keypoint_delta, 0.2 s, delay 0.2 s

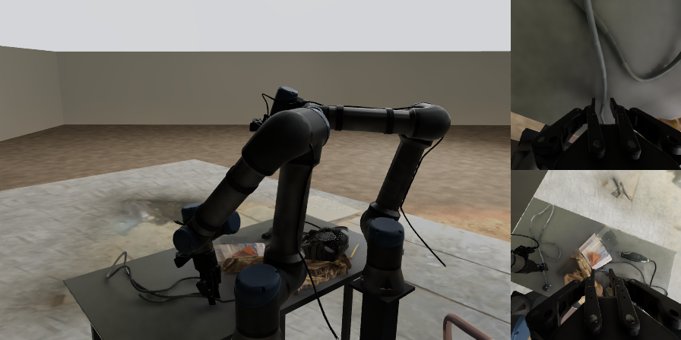R 30 360 1494, -28 94 20, 48 -5 88, 30. L -135 722 1174, 20 98 -7, 31 0 95, 32. Camera 743, 0 24 97, 100 0 0

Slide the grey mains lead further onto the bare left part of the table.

R500500500498501496502500504 L498484501502501503499501495
